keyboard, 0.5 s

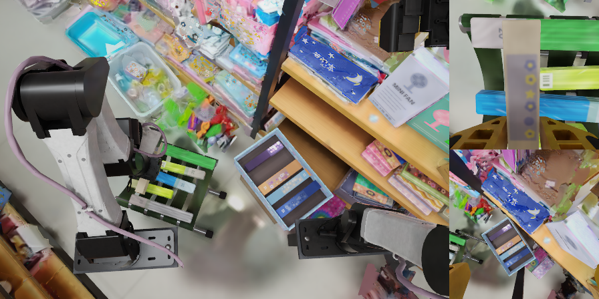R 289 396 293, -1 89 45, 100 -1 4, 94. L -211 870 215, 5 97 22, 96 2 -28, 22. Camera 704, 0 96 28, 100 0 0

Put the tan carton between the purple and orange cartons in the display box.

L> d51 r4 s1 k1 e4 x4
